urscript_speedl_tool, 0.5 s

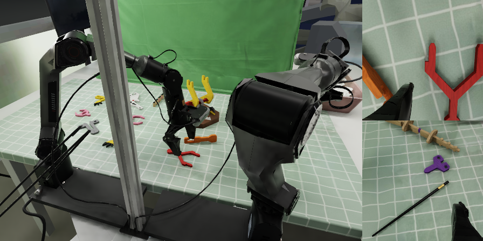R 351 304 592, 29 66 69, 92 -1 -38, 23. L 13 470 602, 22 97 -13, -48 -1 -88, 97. Camera 531, 0 54 84, 100 0 0

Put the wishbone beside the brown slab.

speedl(in_tool([0.000, 0.000, 0.000, 0.00, 0.00, 0.00]), a=5) # right
rq_move(196) # right
speedl(in_tool([-0.005, 0.005, 0.053, 0.00, 0.00, 0.00]), a=5) # left
rq_move(6) # left
